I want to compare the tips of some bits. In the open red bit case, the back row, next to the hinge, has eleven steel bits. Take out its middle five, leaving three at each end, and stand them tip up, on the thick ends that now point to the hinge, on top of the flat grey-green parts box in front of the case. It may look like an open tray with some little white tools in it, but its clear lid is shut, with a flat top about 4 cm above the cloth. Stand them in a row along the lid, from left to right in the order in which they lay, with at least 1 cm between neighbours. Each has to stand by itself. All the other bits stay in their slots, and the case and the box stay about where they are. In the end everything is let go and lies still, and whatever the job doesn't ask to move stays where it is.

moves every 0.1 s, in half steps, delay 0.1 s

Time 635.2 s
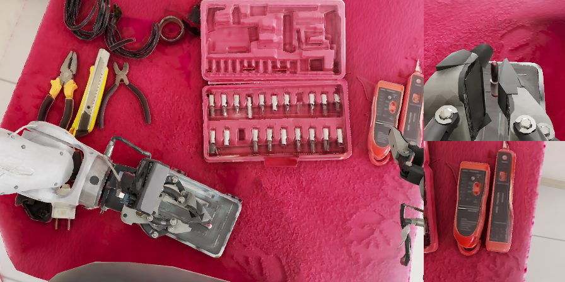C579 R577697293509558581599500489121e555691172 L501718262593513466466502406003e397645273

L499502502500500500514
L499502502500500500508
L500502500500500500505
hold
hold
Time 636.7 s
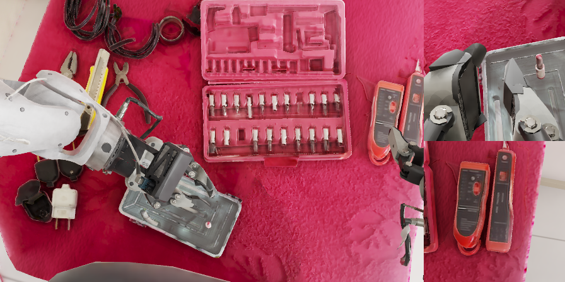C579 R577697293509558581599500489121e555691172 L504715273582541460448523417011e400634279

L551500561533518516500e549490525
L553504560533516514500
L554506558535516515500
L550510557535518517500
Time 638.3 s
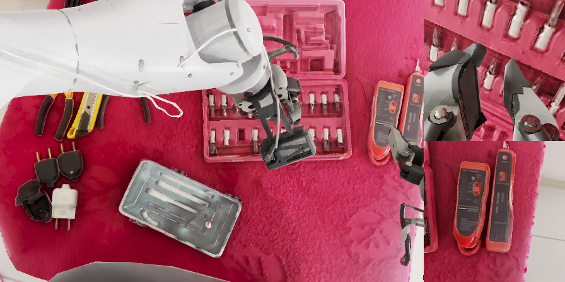C579 R577697293509558581599500489121e555691172 L530727305540591489410537476011e443626287

L507508512520510510500
L505508512520510510500
L506508508518510510500
L503506505514508508500
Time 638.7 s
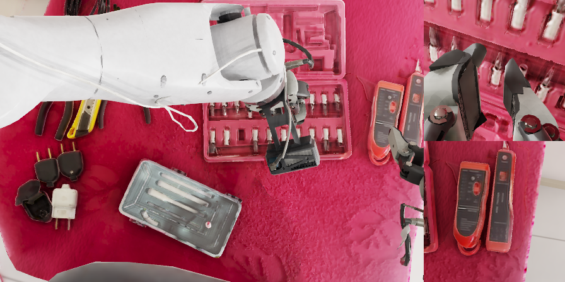C579 R577697293509558581599500489121e555691172 L531729307534594499407533487011e448624286

L501506504519512512500
L500508506529516515500
L502506499518512510500
L501502496505504504500
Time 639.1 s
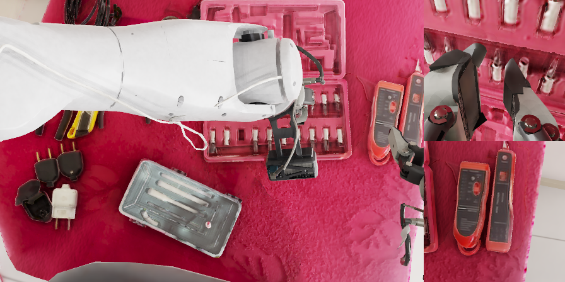C579 R577697293509558581599500489121e555691172 L531731307527596510404527499011e452623285

hold
hold
hold
hold
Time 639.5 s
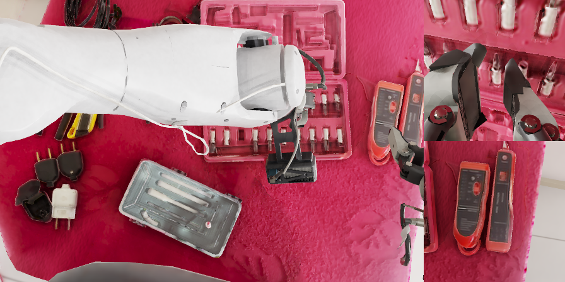C579 R577697293509558581599500489121e555691172 L531730308526596510404526499011e453624285

L502502501
L502508501
L500512500
L498512499
L498510499
L501508498
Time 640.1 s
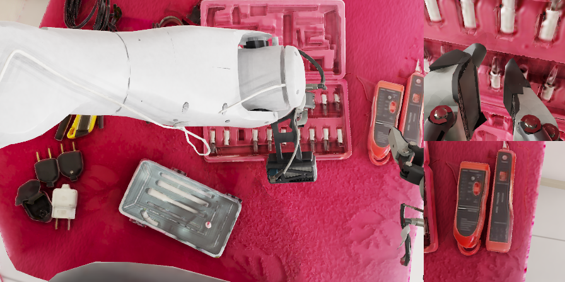C579 R577697293509558581599500489121e555691172 L531732308526596511404526499011e453625285

L501508498
L500506500
L498506499e509494498
L500506500e509494498
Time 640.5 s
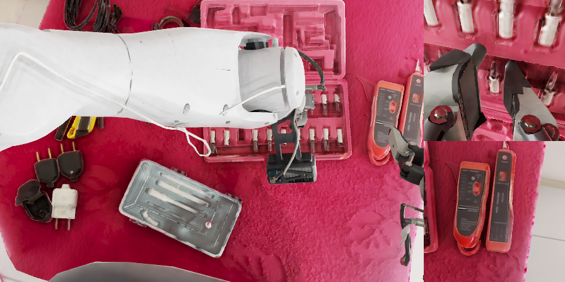C579 R577697293509558581599500489121e555691172 L531733308526596510404527498011e454625285

L499506502
L499504502
L499506498
L501506498
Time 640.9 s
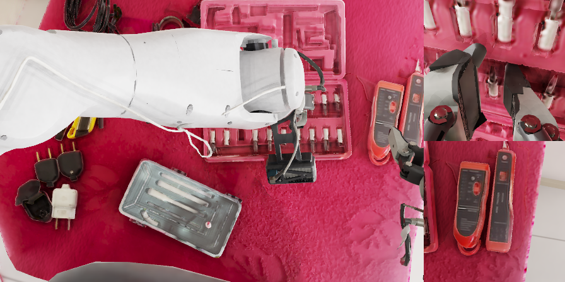C579 R577697293509558581599500489121e555691172 L531734308526596510404526499011e455625284

L500504500500500500489
L498504499500500500489
L497504497
L497504497
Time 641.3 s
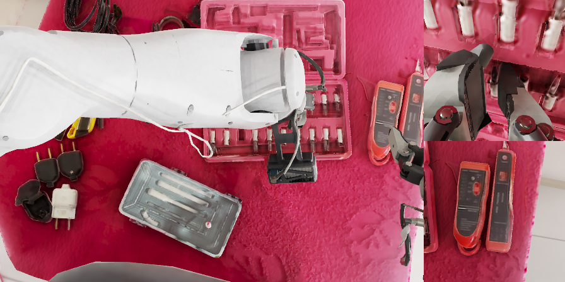C579 R577697293509558581599500489121e555691172 L532734308526596511404527499003e455625284

L497504497
L500500500
hold
hold
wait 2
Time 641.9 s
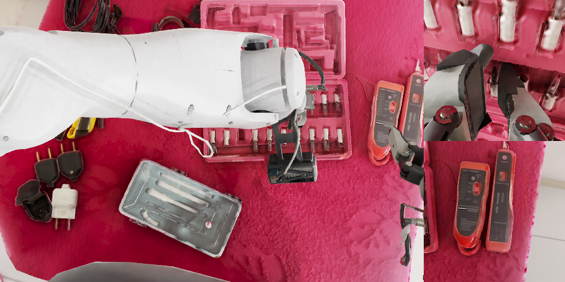C579 R577697293509558581599500489121e555691172 L532734308526596510404526499003e455624284

L500496500
L500494500
L500486500
L499480502
L498470499488492492498
L495464494474484484498
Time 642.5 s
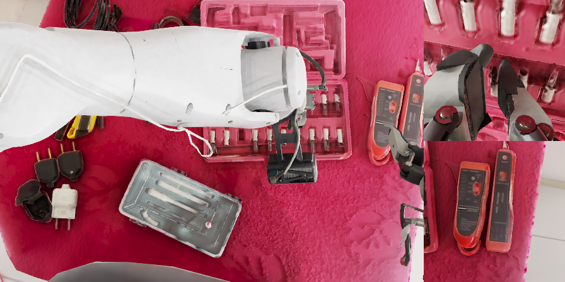C579 R577697293509558581599500489121e555691172 L531731307527596507404527496003e452623285

L483458489468482480498
L473454477468482482498
L463456464470482483498
L458458458470482481498
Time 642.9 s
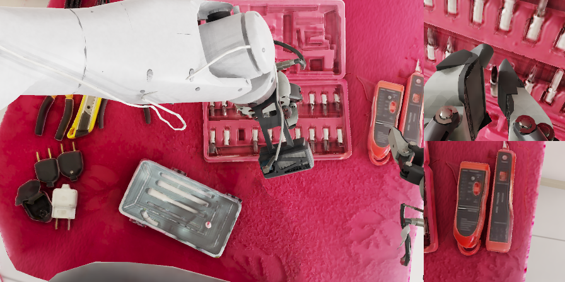C579 R577697293509558581599500489121e555691172 L526723302539592490410536477003e441620288

L471476472481490488498
L471478472481490488498
L465474458474486484498
L468482474480488490498
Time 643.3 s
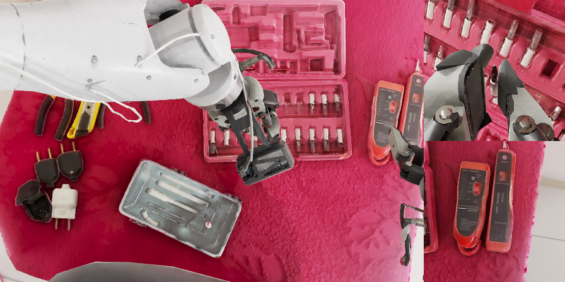C579 R577697293509558581599500489121e555691172 L519718294549585479416539463003e427620288

L469486470480488490498
L463480456474486484498
L465488469480490490498
L465490469480488490498
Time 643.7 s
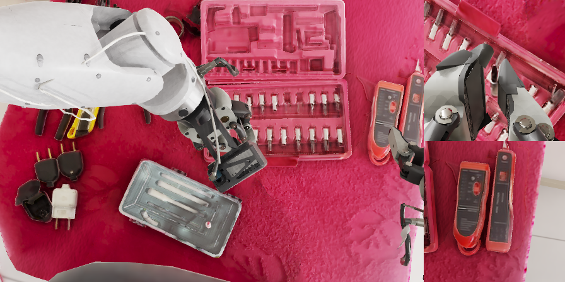C579 R577697293509558581599500489121e555691172 L512716288557577471422539451003e415621287

L461486457473486486498
L465494469480488490498
L466496467480488490498e446522478
L461490455473486486498e434526470
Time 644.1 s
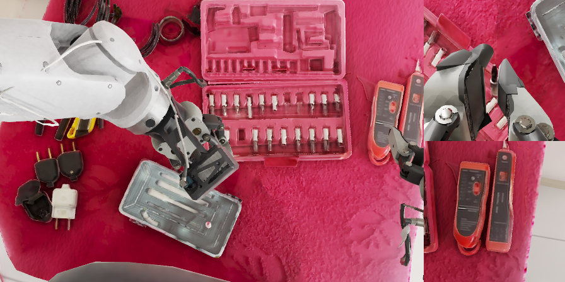C579 R577697293509558581599500489121e555691172 L506714280565567465429537440003e405623283

L468496467480488490498
L475496472481488488498
L476492468474486484498
L475502478479488492498
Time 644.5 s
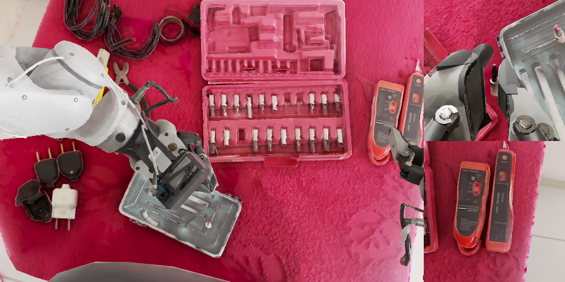C579 R577697293509558581599500489121e555691172 L500712273574554460438532428003e397627279

L481504480479488492498
L484500478475486486498
L484506485482488490498
L486508490481488492498
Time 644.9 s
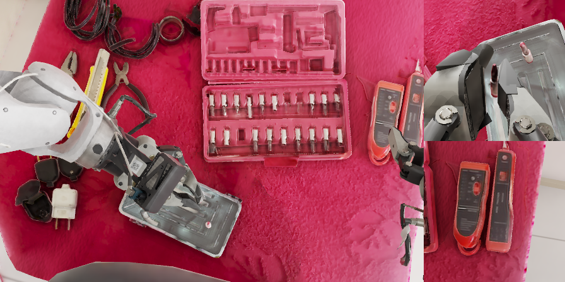C579 R577697293509558581599500489121e555691172 L497713269581543459446525420003e393631276

L489502486478488489498
L487508488480488490498
L490508491482488490498
L493508494482488490498
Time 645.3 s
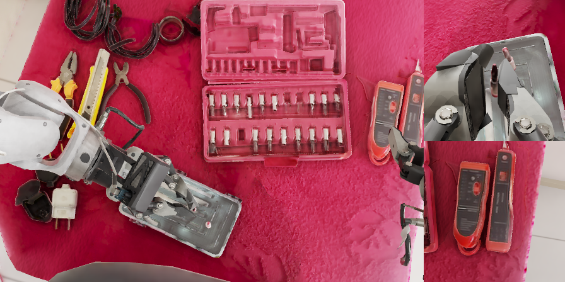C579 R577697293509558581599500489121e555691172 L496713266587531460454517413003e392634274

L494508492481490492498
L498508493485492494498
L500508494480490490498
L502508494473484486498
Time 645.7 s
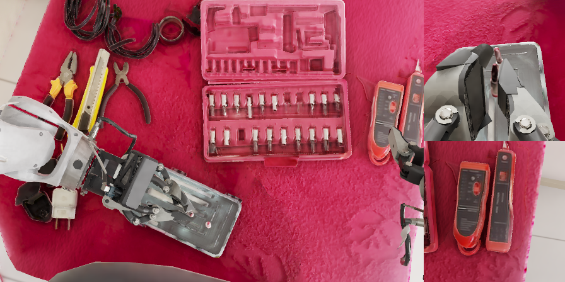C579 R577697293509558581599500489121e555691172 L495714265591520463461508408003e392639273

L501508496482488490498
L501506498495496496498
L501498504
L501498504
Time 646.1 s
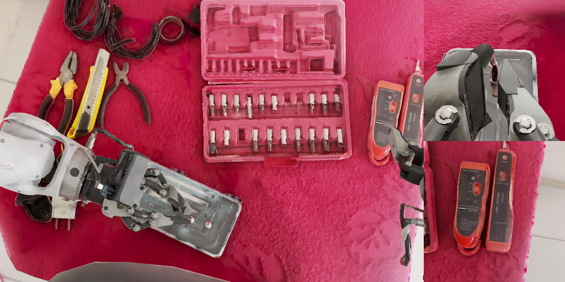C579 R577697293509558581599500489121e555691172 L495716264593513466465502406003e393642272

L501498504
L501498504
hold
hold
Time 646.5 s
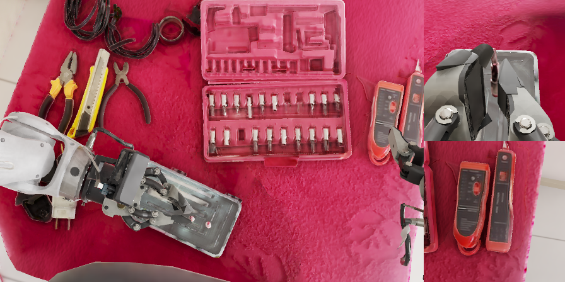C579 R577697293509558581599500489121e555691172 L495715264593513466466502406003e393642272

hold
L499504502
L500510500
L501508498
L501506496
L502508499
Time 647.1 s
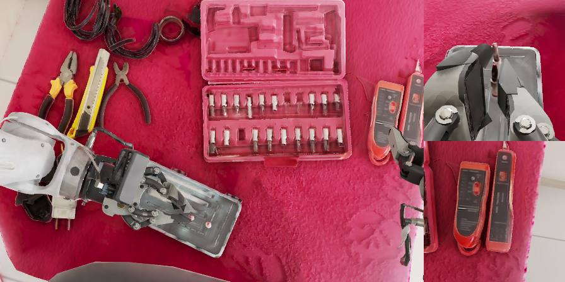C579 R577697293509558581599500489121e555691172 L495717265593513467466502406003e393643272

L502508499
L501506498
L501504498
L501504496
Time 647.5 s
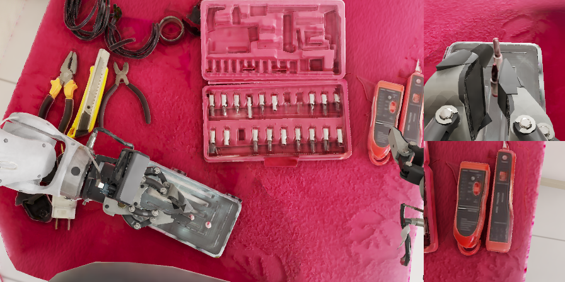C579 R577697293509558581599500489121e555691172 L495718265593513467466502406003e394644272

L501504496
L501506496
L502506499
L503506497
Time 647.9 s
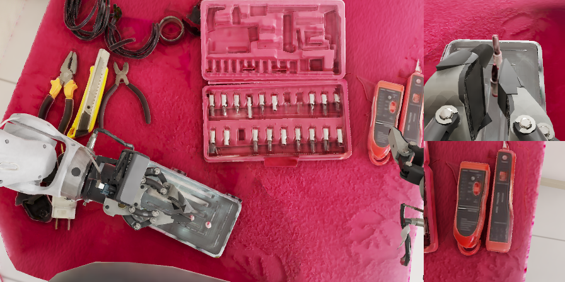C579 R577697293509558581599500489121e555691172 L495718265593512467466502406003e394644272

L500500500
L500500500
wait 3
L501500498500500500514
L501500498500500500511
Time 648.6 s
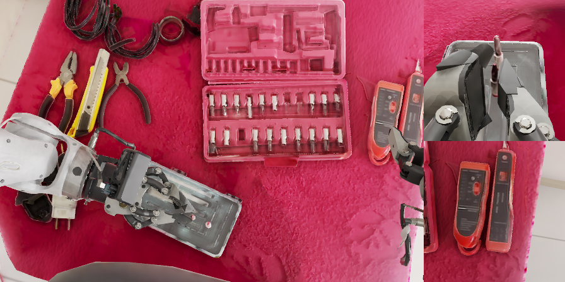C579 R577697293509558581599500489121e555691172 L495718265593513466466502406005e395644272

L500500500500500500508
hold
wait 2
L489496503
L479492508
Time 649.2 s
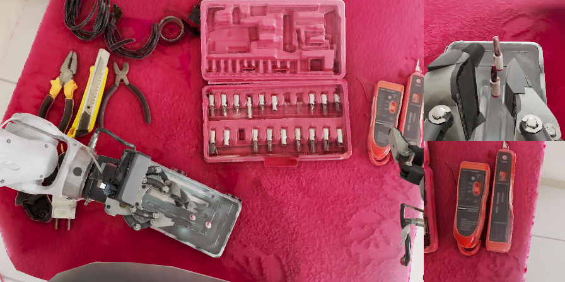C579 R577697293509558581599500489121e555691172 L495718265593512466466503406013e394643272

L484486512512506508500
L497480516527514514500
L518474530535518517500
L529476542535516517500
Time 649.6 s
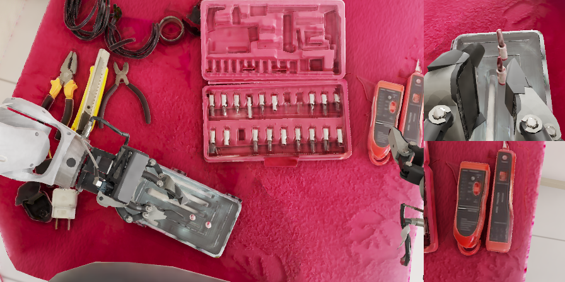C579 R577697293509558581599500489121e555691172 L493716268589527462458513410013e393637274

L541482550535516515500
L549490552533518514500
L552498551533518516500
L551502553535518517500e546490526
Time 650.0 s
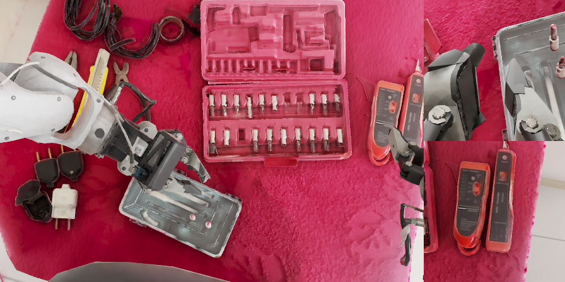C579 R577697293509558581599500489121e555691172 L501715278580546461446527420013e399632279

L554504551535518517500e551494526
L555506552535516517500
L554510550535518517500
L552514549535518517500
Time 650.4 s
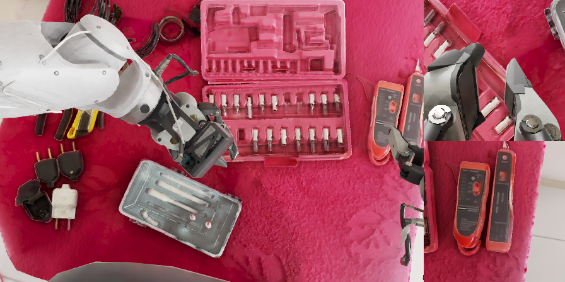C579 R577697293509558581599500489121e555691172 L511718289568565466433536435013e410630284

L552518549535518517500
L551518546532518518500
L544522542532518518500
L537522538535516517500
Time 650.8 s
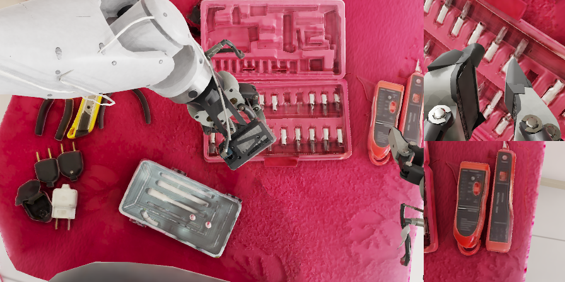C579 R577697293509558581599500489121e555691172 L520721298555580475421540454013e423627287

L521514521522510511500
L517512513519510512500
L515518521526514516500
L517510511520512510500
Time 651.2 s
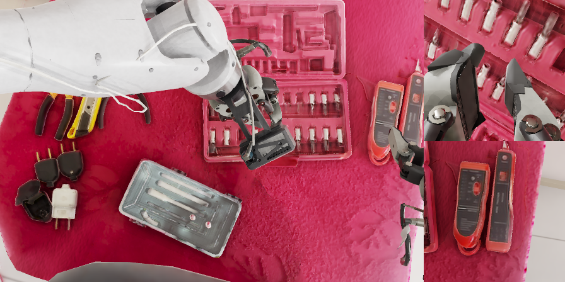C579 R577697293509558581599500489121e555691172 L524725303545588486414539468013e432626288

L512510510518510510500e525502499
L506514514523510513500
L515510506520512510500
L511510503518512510500
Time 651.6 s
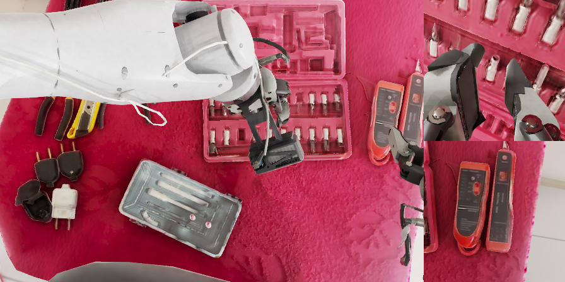C579 R577697293509558581599500489121e555691172 L526727305538592496409537479013e438626288

L504512507519510512500
L505510506517510511500
L506508502514508508500
L503508505522510511500
